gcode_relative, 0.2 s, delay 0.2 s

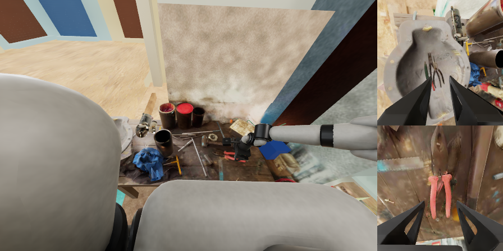R 396 -226 33, 2 9 -100, 98 -20 0, 68. L 422 503 206, 36 -30 -88, -11 -95 28, 36. Base. Camera 65 62 614, 69 -1 -73, 1 -100 3

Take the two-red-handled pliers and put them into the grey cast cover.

T1 G91 G1 X-1.4 Y0.4 Z-4.2 A0.0 B0.2 C0.0 S69.2
T2 G91 G1 X0.0 Y0.0 Z0.0 A0.0 B0.0 C0.0 S36.9
